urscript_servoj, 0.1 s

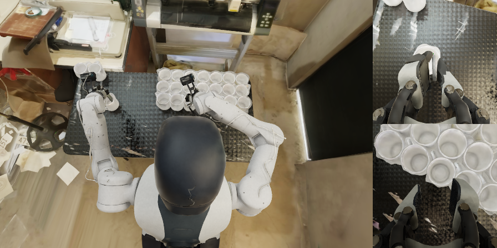R joints -12 -61 18 -101 -28 41 68, 510 -16 250, 55 28 -79, 46 -89 1, 40. L joints 65 -63 -106 -103 68 6 -79, 516 479 247, 69 21 -70, 29 -96 0, 5. Camera 30 0 1220, 30 0 -95, 4 -100 1
servoj([-0.2151, -1.0731, 0.3200, -1.7622, -0.4923, 0.7089, 1.1912]) # right
rq_move(170) # right
servoj([1.1428, -1.1012, -1.8468, -1.7981, 1.1835, 0.1095, -1.3722]) # left
rq_move(245) # left

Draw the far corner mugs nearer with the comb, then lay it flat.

servoj([1.1973, -1.0995, -1.8096, -1.8961, 1.1566, 0.1510, -1.4070]) # left
rq_move(255) # left
